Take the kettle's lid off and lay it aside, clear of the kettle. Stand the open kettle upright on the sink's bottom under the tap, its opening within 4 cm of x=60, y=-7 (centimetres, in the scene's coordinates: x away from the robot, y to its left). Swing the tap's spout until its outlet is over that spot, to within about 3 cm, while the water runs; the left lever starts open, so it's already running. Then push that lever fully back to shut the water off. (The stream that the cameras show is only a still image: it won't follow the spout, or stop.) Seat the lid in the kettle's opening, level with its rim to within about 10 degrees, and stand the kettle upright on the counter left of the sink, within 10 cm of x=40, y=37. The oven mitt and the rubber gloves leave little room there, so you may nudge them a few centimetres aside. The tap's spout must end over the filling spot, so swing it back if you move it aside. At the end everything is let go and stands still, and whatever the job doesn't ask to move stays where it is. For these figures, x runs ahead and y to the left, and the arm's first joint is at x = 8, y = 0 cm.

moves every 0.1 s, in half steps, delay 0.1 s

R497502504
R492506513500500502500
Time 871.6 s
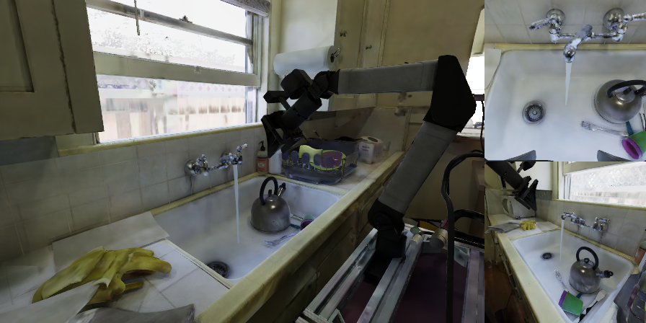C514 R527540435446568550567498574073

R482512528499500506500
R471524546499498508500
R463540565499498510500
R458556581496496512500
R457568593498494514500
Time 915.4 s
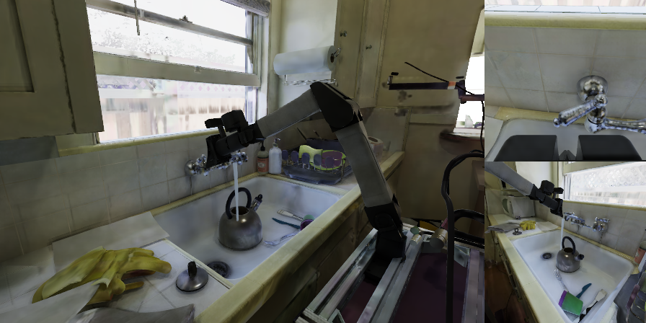C514 R467559462425540553558501582000

hold
R486502512
R470504524
R457504532
R457500534
R465496531
R470494528
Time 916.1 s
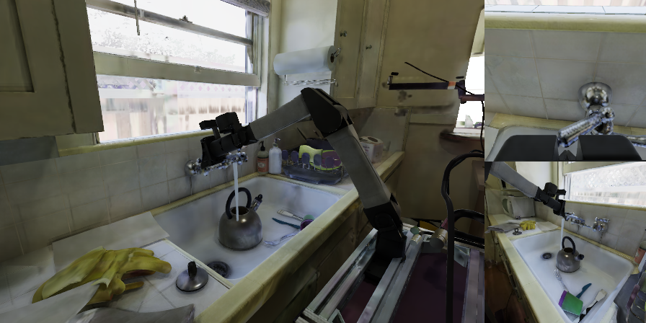C514 R460560467425539553557501582000

R472494528
R474492529
R478488527
R482484526
R484484526
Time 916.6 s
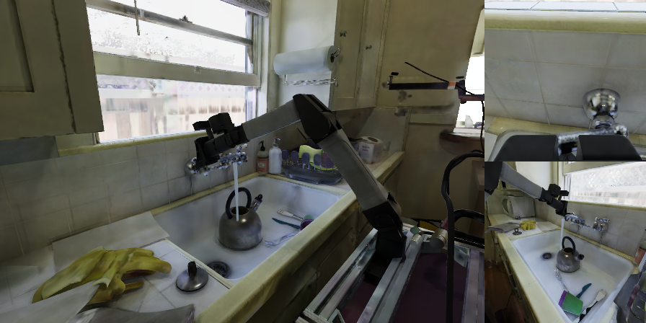C514 R455562469424542550556501583000

R486482524504504503500
R486482526503504505500
R486482528503504505500
R488480529503506505500
R492480525503506505500
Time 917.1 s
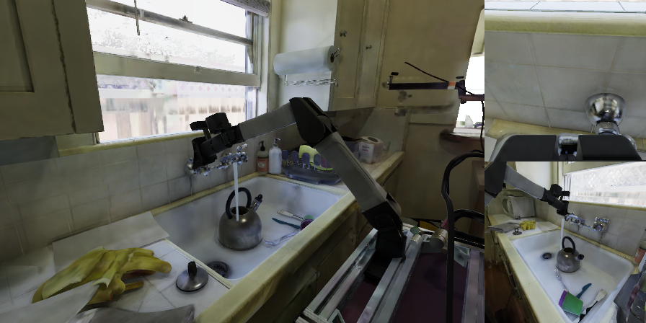C514 R453562470424542550555502583000

R499480522503506505500
R499480522505506505500
R499480522505506505500
R499480522505506505500
R499480520505506505500
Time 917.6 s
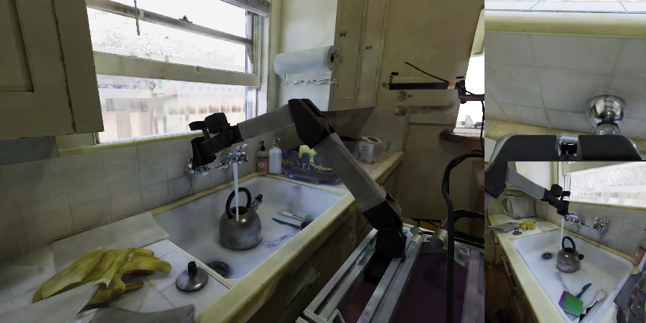C514 R452562470424542550555502583000

R499480518503504505500
R502480516503504505500
R502482516503504505500
R504482515503504505500
R502484512503504505500
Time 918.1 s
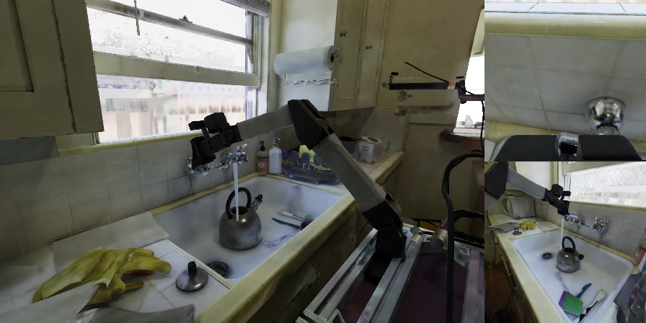C514 R452562471424542550556502583000

R501484508503504505500
R499486506
R499488504
R497488504
R497488504
R497488504
R498490502
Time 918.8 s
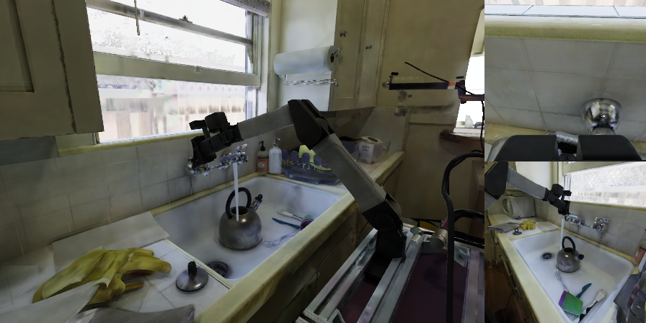C514 R452561472425542551557501582000

R498490500
R498490500
R498492498
R498492498
R498492498
R498494498
R498494498
R498494498
R498494498
R498494498
R498494498
R498494498
R498494498
R498494498
R496494501
R493494505
R489494507
R487494508
R487494508
R487494508
R487494508
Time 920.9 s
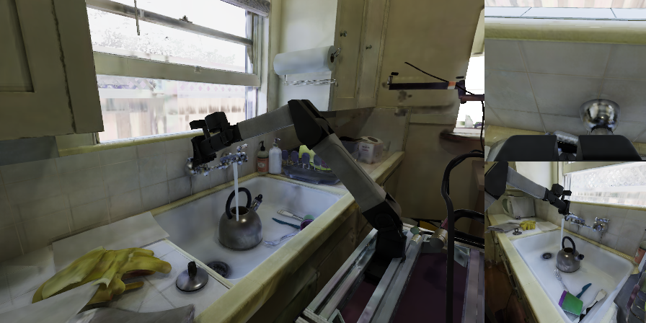C514 R452561472425541552557501582000

R487494508
R487494508
R486492510
R486492510
R487492508
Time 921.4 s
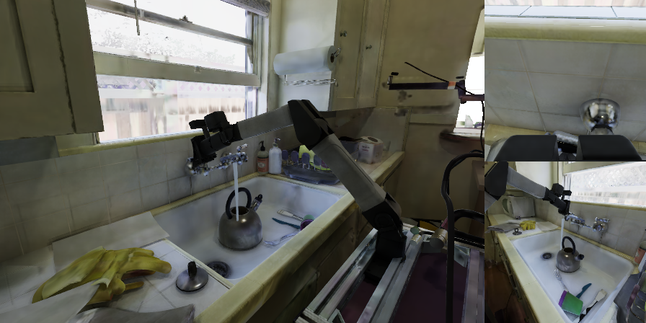C514 R452561472426543552557501582000

R487494508
R487494508
R486492510
R487492508
R487492508
R503492490503498505540
R520492473503498505540
R538494461504500503537
R554496461502502498515
